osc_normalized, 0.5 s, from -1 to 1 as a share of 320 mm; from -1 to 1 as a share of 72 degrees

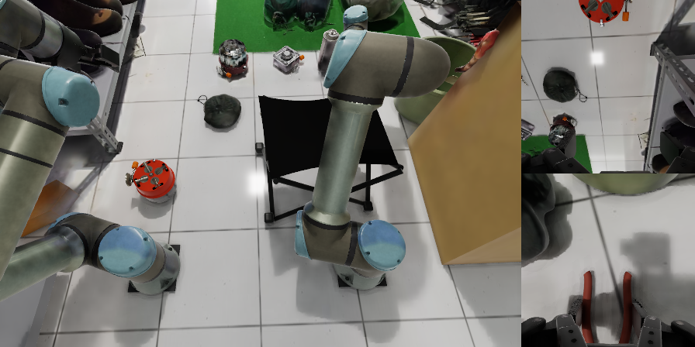R 690 -414 18, -8 -25 -96, -96 28 0, 55. L 376 353 431, 50 -3 -86, 4 100 -2, 88. Camera -189 -26 928, 48 1 -88, -2 -100 -2

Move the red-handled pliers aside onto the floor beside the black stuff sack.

[0.000, 0.000, -0.007, 0.000, 0.000, 0.000, -0.69, 0.000, 0.000, 0.000, 0.000, 0.000, 0.000, -1.00]
